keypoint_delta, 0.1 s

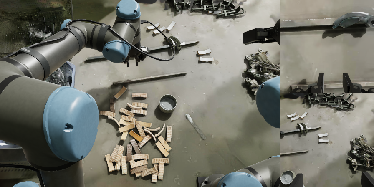R 325 529 402, -1 88 48, 100 -2 5, 88. L -41 875 546, 1 100 1, 99 -1 13, 33. Camera 950, -1 91 42, 100 1 0

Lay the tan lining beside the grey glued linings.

L482502469504499484495499512
